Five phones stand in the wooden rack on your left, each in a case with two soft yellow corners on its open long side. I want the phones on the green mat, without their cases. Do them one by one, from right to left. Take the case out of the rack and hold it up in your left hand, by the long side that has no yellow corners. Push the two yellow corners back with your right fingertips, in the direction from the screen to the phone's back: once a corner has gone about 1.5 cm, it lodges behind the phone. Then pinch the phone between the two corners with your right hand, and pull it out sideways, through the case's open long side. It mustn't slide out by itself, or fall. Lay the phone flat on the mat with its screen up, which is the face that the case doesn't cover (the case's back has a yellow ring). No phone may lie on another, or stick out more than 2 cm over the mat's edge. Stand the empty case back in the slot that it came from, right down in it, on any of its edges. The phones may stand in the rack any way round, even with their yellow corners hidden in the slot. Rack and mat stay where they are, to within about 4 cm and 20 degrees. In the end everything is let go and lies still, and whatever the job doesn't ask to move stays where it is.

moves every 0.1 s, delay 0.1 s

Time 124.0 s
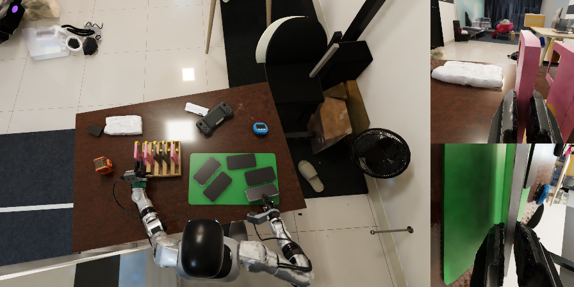C569 R557774293487554583489416553009e573723217 L411758333495489599600499505011e439750254

R500503496498500500516 L500505499500500500514
R500504494498500500507
R501503493498500500519
R502502492499500500517 L501499502501500500494
R503502489499500500511 L500499501
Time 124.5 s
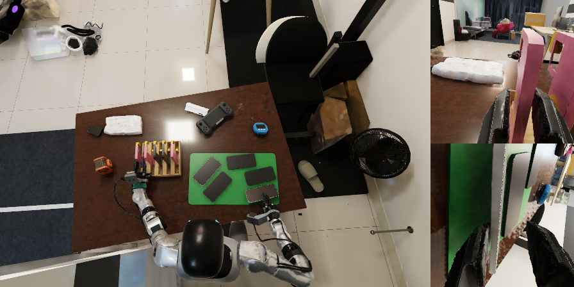C569 R557774292487555583489416554037e573723216 L411760333495489599600499505022e439750256

R503502487 L500500499500500500504
R503500485 L500500492500497500509
R503499484 L501500487500493499507
R503492486 L503498483500489499500
R502485490 L502495481501487500500
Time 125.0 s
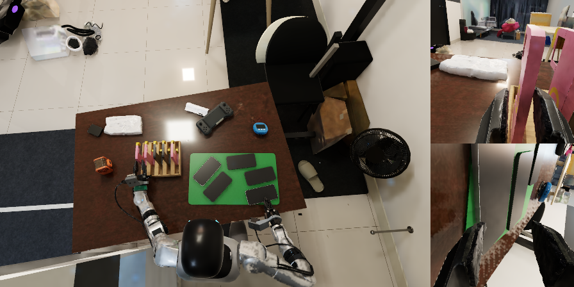C569 R558773286487555583489416554044e573719213 L410761329489490599599499511026e441753251

R501487495 L502494488501491501500
R501487499 L502495493501494501506
R502488499 L501498495500496500506
R501489498 L502502493500496499500
R501490500 L501502494500497500500
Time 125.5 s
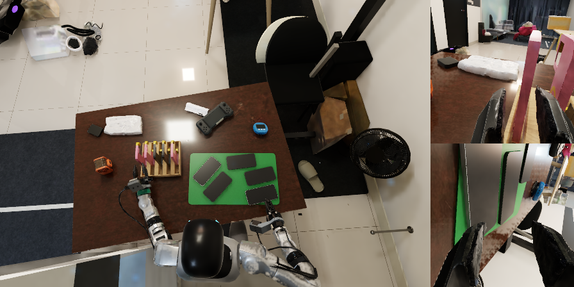C569 R558767284486554583488416553044e574712212 L411759324477488597597499523031e444757243

R501493499 L502503495500497500500
R502494498 L501502495
R502496498 L502502496500498500500
R502499498 L502501494499496500508
R502502498 L502502493499494500508
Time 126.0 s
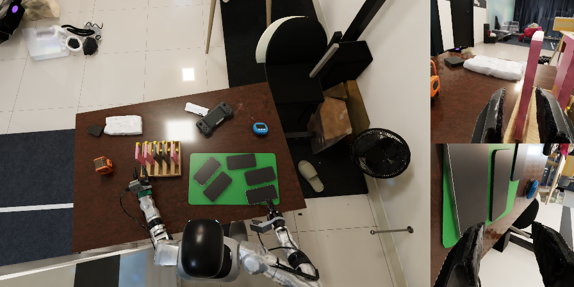C569 R558762285487553584488415552044e573708212 L411759322473488595596499527033e446757241

R502505497 L502502495499495500505
R502505496497501500500 L502502498
R502506496497501500500 L502503498
R502506495497502500500 L502504499
R502505496 L502504499
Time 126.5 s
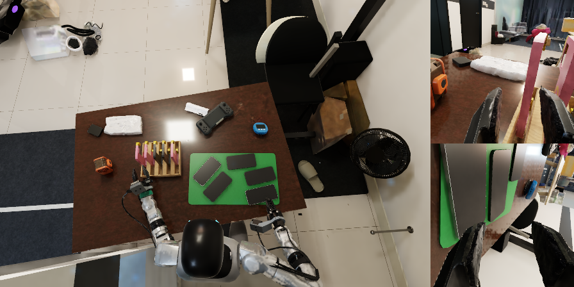C569 R558762285486554583488416552044e573708212 L411758320468488594595500532039e447758240

R501503497 L502504499
R500502499 L501503499
L501502499
hold
hold
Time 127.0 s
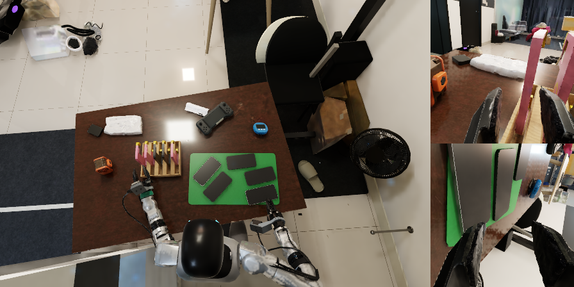C569 R559763284488555583489417554044e573708211 L411759320468489594595500532039e448758240

hold
hold
hold
hold
hold
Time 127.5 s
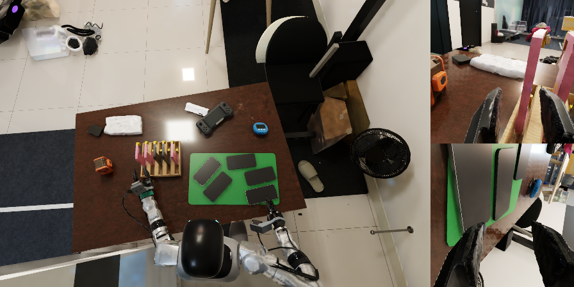C569 R559763284488555583489417554044e573708211 L411759320468489594595500532039e448758240

hold
hold
hold
hold
hold
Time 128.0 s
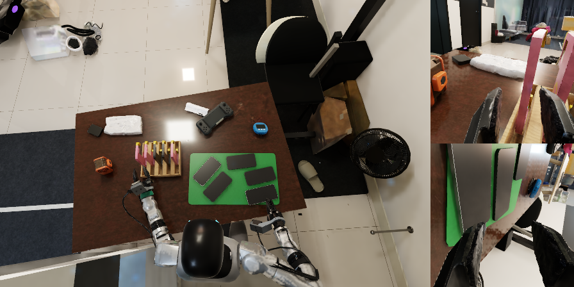C569 R559763284488555583489417554044e573709211 L411759320468489594595500532039e448758240

hold
hold
hold
hold
hold
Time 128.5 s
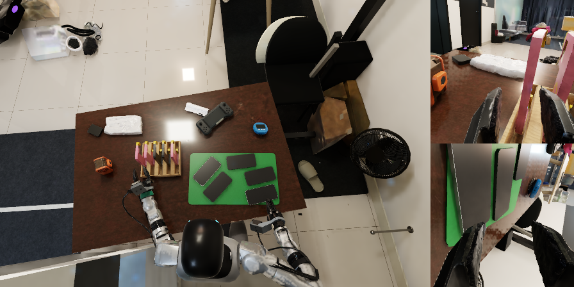C569 R559763284488555583489417554044e573709211 L411759320468489594595500532039e448758240

done
